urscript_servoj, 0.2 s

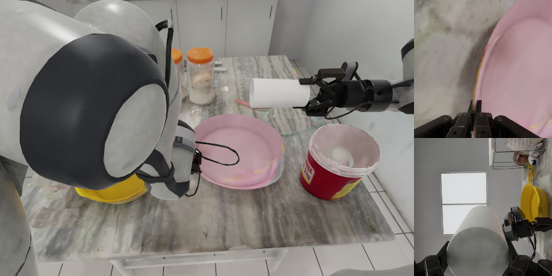R joints -33 26 5 -108 68 71 -47, 539 -233 334, 0 100 0, 0 0 -100, 73. L joints -46 21 24 -137 -108 156 39, 495 50 40, 34 -43 -83, 52 -65 55, 4. Camera -4 0 717, 70 2 -72, 2 -100 -1
servoj([-0.5720, 0.4491, 0.0803, -1.8881, 1.1839, 1.2323, -0.8237]) # right
rq_move(42) # right
servoj([-0.8072, 0.3583, 0.4123, -2.3982, -1.8925, 2.7247, 0.6887]) # left
rq_move(243) # left

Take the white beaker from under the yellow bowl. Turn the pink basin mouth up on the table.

servoj([-0.5723, 0.4503, 0.0804, -1.8880, 1.1839, 1.2322, -0.8237]) # right
rq_move(159) # right
servoj([-0.8073, 0.3549, 0.4094, -2.3996, -1.8980, 2.7247, 0.6923]) # left
rq_move(255) # left
